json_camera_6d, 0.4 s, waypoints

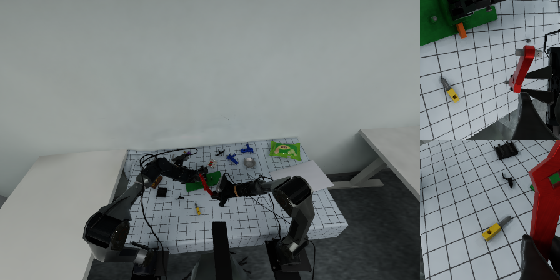R 20 285 874, -77 32 55, 31 -57 76, 16. L -69 188 806, 61 39 69, 79 -32 -52, 26. Camera 984, -3 -66 -75
{"right": {"position": [0.020, 0.285, 0.874], "rotation": [-0.557, -0.755, -0.346, 0.307, -0.574, 0.759], "gripper": 0.016}, "left": {"position": [-0.069, 0.188, 0.806], "rotation": [-0.014, -0.863, 0.506, 0.794, -0.317, -0.519], "gripper": 0.026}}

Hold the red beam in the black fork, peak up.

{"right": {"position": [0.016, 0.287, 0.863], "rotation": [-0.541, -0.757, -0.366, 0.281, -0.573, 0.770], "gripper": 0.002}, "left": {"position": [-0.069, 0.188, 0.806], "rotation": [-0.015, -0.863, 0.505, 0.794, -0.317, -0.519], "gripper": 0.026}}
